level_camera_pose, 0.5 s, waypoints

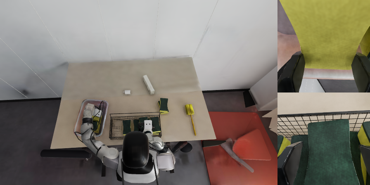R 23 1025 345, -16 56 81, 99 14 9, 72. L -393 1033 411, -34 94 8, -14 4 -99, 51. Camera 1110, -2 86 50, 100 2 0
R506756336484556581599514509072 L402758353466594508486504401051

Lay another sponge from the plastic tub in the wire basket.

R514737338447527580581544539076 L418743349507596528498529404035
